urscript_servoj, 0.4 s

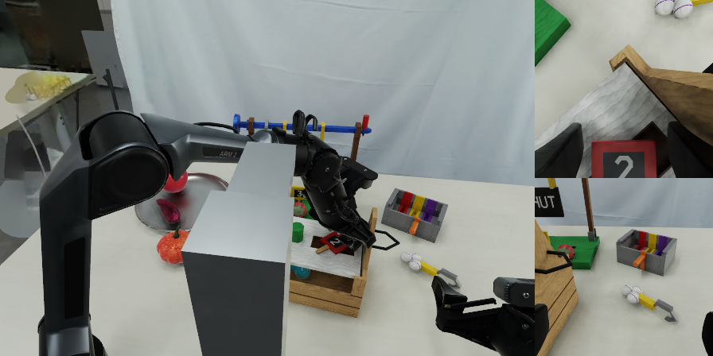R joints -19 1 1 4 20 1, 176 -249 177, 95 15 -27, 13 -99 -7, 100. L joints -54 110 -82 2 42 -6, 311 -71 124, 31 -30 -90, -70 -71 0, 57. Camera -176 -22 566, 81 17 -56, 20 -98 0
servoj([-0.3378, 0.0124, 0.0137, 0.0637, 0.3503, 0.0195]) # right
rq_move(0) # right
servoj([-0.9392, 1.9189, -1.4345, 0.0346, 0.7330, -0.0987]) # left
rq_move(110) # left

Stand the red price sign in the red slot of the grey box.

servoj([-0.9341, 1.9206, -1.4179, 0.0326, 0.7276, -0.0990]) # left
rq_move(111) # left
